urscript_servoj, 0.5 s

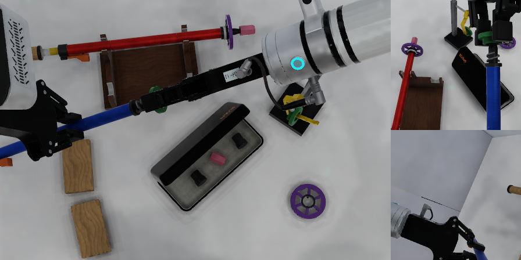R joints 44 102 -87 -68 -88 -82 -183, 369 24 258, 1 87 -49, 37 -46 -81, 30. L joints -45 -82 101 73 93 88 242, 368 137 203, 0 -50 -87, -100 0 0, 15. Camera 152 22 924, 25 -4 -97, -16 -99 0
servoj([0.7688, 1.7766, -1.5234, -1.1843, -1.5431, -1.4315, -3.1909]) # right
rq_move(130) # right
servoj([-0.7769, -1.4329, 1.7552, 1.2719, 1.6241, 1.5280, 4.2287]) # left
rq_move(194) # left

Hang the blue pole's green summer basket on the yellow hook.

servoj([0.7508, 1.7139, -1.4855, -1.1994, -1.4972, -1.4935, -3.1868]) # right
rq_move(171) # right
rq_move(255) # left
